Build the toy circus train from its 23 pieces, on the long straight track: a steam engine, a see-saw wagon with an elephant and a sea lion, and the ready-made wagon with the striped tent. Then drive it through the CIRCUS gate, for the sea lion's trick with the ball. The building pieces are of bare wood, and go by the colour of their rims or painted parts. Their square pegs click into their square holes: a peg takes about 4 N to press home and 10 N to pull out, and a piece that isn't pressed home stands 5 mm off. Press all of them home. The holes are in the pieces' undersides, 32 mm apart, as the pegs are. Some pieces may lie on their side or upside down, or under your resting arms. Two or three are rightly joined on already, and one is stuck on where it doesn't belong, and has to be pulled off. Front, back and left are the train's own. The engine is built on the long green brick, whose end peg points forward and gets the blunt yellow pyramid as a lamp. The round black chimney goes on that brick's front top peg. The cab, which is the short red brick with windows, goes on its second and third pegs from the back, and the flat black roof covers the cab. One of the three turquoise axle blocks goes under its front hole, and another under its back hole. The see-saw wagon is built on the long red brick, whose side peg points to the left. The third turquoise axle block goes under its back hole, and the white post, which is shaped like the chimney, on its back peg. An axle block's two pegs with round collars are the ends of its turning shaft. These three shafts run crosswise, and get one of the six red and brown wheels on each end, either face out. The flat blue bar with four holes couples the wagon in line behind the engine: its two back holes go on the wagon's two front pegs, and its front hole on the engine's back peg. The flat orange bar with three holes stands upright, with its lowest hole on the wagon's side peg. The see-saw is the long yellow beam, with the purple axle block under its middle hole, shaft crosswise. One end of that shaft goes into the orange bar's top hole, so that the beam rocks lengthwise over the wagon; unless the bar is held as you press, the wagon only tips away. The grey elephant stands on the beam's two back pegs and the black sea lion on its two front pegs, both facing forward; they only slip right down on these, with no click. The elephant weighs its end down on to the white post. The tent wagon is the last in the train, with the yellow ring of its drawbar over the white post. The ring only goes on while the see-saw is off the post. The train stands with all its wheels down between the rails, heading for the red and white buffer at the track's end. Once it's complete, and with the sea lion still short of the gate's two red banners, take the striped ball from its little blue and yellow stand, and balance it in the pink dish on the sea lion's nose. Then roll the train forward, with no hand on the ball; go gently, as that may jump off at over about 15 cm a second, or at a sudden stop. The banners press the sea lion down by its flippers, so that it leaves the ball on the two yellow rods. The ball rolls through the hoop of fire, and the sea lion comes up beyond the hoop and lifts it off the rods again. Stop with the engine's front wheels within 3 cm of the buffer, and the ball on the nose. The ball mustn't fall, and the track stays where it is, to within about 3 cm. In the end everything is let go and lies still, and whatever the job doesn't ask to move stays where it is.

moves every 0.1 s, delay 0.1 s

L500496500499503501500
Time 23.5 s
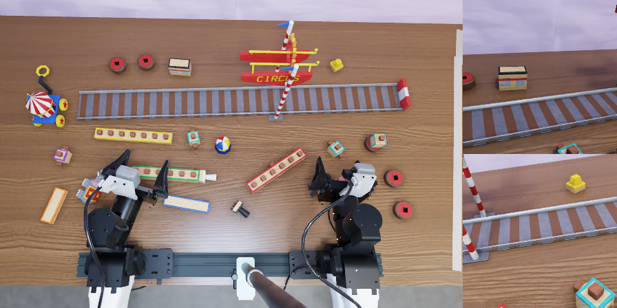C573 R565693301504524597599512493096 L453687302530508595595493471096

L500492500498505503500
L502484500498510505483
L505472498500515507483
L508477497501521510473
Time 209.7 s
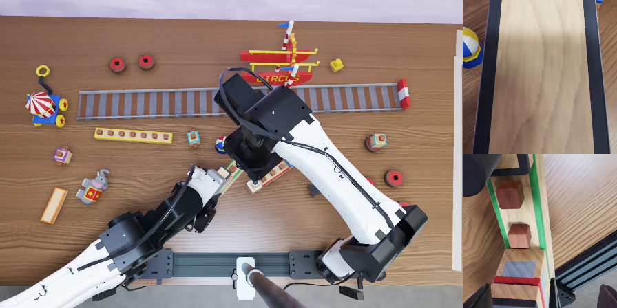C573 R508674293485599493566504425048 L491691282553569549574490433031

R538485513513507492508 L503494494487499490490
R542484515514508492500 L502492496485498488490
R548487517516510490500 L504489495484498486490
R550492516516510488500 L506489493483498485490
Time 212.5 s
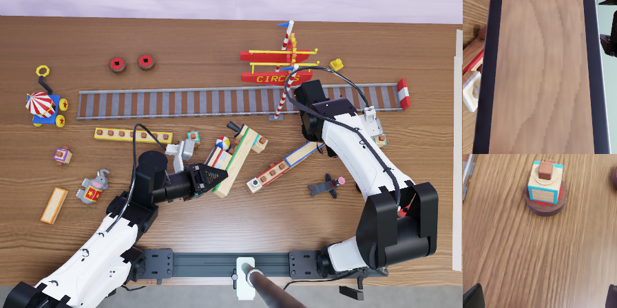C573 R580700318571569514518503402056 L497695292590535527534406507031

R523521510505507487500 L505501496493502487490
R526530509503508486500 L505505496491502487490
R528533507501507486500 L505506496490501488490
R528527506502506487500 L505502496492502489490
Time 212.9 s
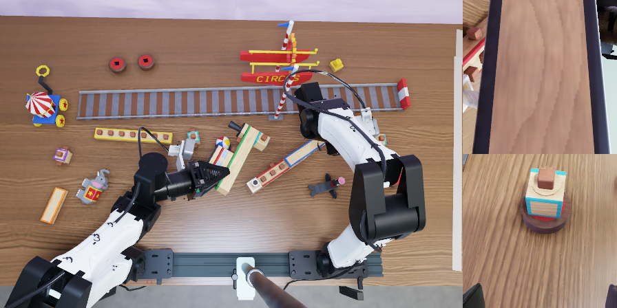C573 R585709321577563509511500401056 L499697294592528528525404515031

R526518506504505488500 L505498496494502490490
R520509505504503490500 L504498493496503492490
R518505503503502491500 L502500491496504494490
R518503502502501492500 L502502490496504495490
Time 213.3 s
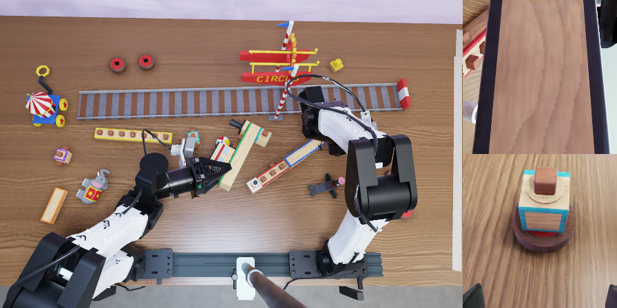C573 R591717323581558505506500400056 L500696296593522529517403520031

R519503500501501492500 L502505489496504496490
R518504498500501493500 L501506489496504497490
R515503498499501493500 L501506488496504498490
R514502498499501493500 L500507488496504498490
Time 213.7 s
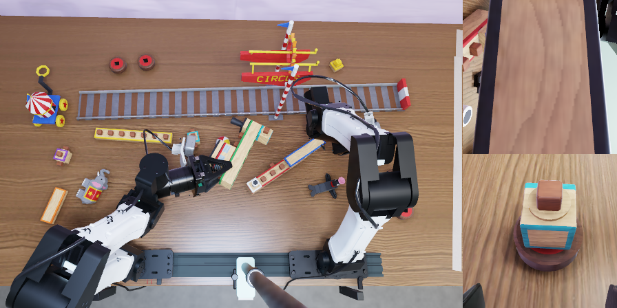C573 R595719323583556504504501400056 L501695297594519530513403521031

R514502498499500493500 L500508487496505499490
R514501498500500494500 L500509487496505499490
R513500497500500494500 L500507488497504500490
R510499497500500495500 L500504493498503500490
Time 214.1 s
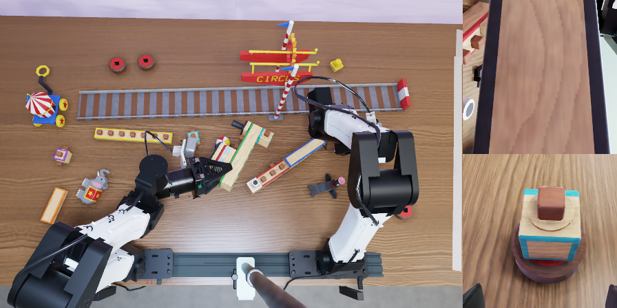C573 R597720324584555504504501400056 L501696295594519527513404523031

R507498497499500495500 L500501496
R506498497499500495500
R506498496499500495500
R506498496499500495500
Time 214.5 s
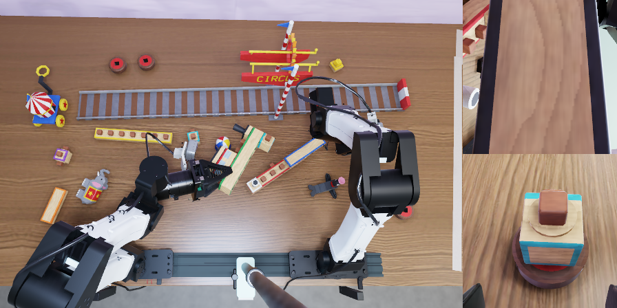C573 R598720324584554504504501400056 L501697294595519525513404524031

R505498496499500495500
R504498498500500497500
R502499499
hold
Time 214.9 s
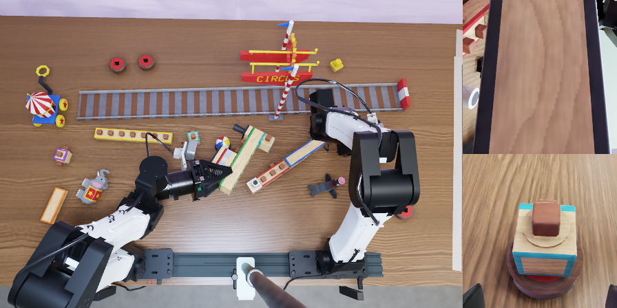C573 R599720323586551504504500400056 L501697294595519525513404524031

hold
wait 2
R504502501500502500500
R509504501500503500500
R514507502500504500500
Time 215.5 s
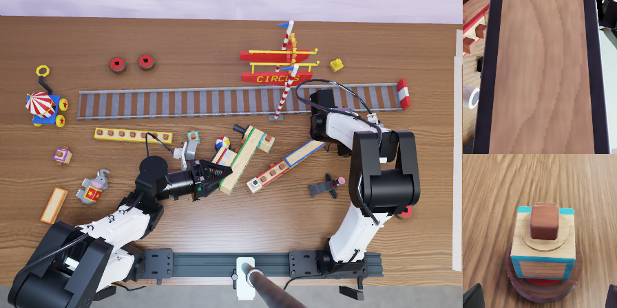C573 R600720323586551503504500400056 L501697294595519525513404524031

R515507504501504500500
R512505507502502500500
R509503508
R508502508
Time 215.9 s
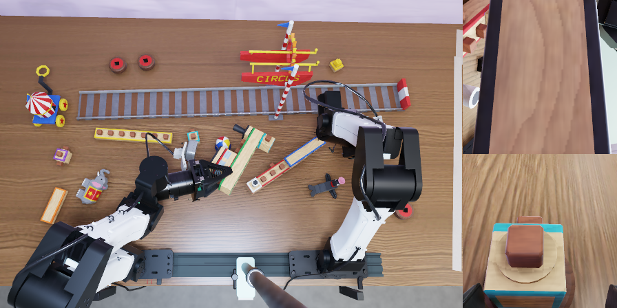C573 R605723322586551499499499400056 L501697294595519525513404524031

R508503507
R507504504501500500500
R506506503
R506507502
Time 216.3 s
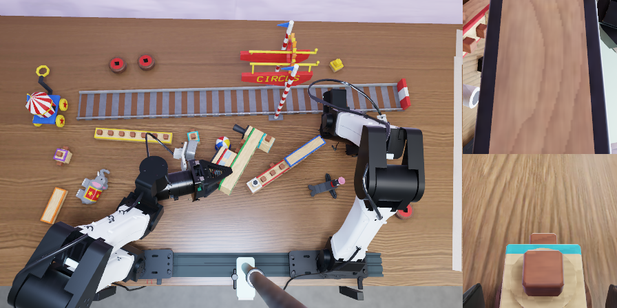C573 R607723323586550500499501400056 L501697294595519525513404524031

R504506501
R502504501
R500502502
R499502501
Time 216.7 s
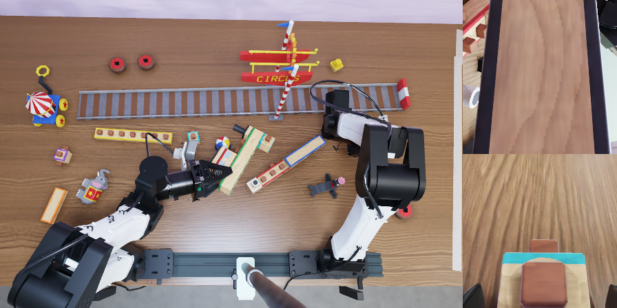C573 R609724323586550500499501400056 L501697294595519525513404524031

R499502501
R499502501
R499502501
hold
hold
